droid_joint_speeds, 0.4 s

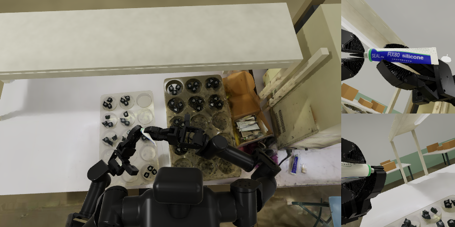R joints -27 -42 50 -130 -156 4 -28, 338 126 360, 21 96 -18, -36 -10 -93, 25. L joints 26 37 -1 -110 -44 -40 33, 367 168 339, 69 -56 46, 8 -58 -81, 8. Camera 35 26 1406, 35 -2 -94, -5 -100 0

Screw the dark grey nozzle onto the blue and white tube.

[0.22, 0.03, -0.03, 0.02, -0.10, -0.02, 0.26, 1.00, -0.30, -0.42, -0.22, 0.42, -0.46, -0.10, 0.77, 1.00]
